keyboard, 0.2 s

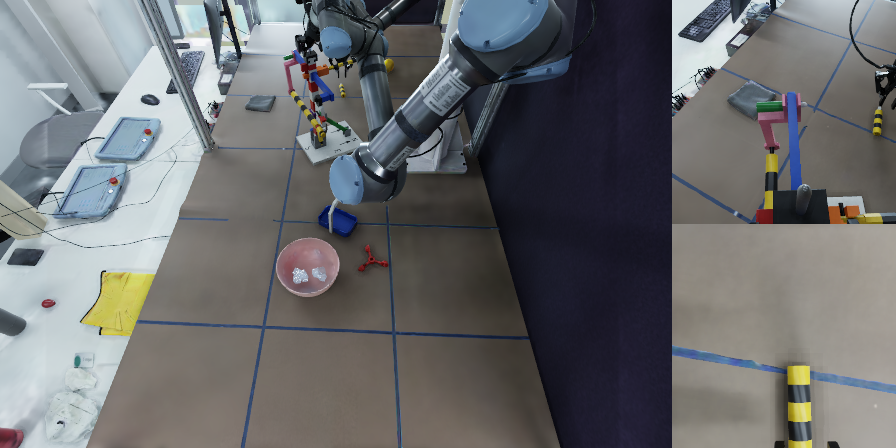R 16 931 1577, 1 98 -21, -99 -2 -12, 32. L -88 572 1120, -25 81 52, 89 -2 46, 59. Camera 1016, -1 82 58, 100 2 0

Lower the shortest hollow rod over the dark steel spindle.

L> d1 r39 s1
